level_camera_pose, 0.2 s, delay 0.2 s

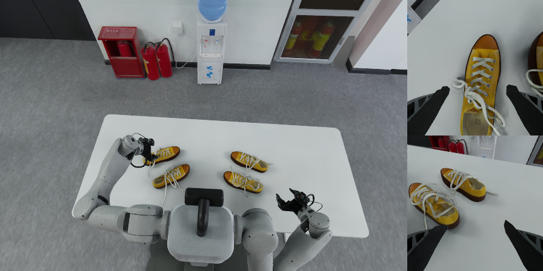R 436 1167 365, -25 60 76, 95 1 30, 82. L -259 1203 622, 38 85 36, 51 13 -85, 82. Camera 1321, 1 86 52, 100 -2 0
R609792341475560576595501530082 L435801406538585536551513415082

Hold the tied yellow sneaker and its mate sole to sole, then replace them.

L432802405535587535551514415082
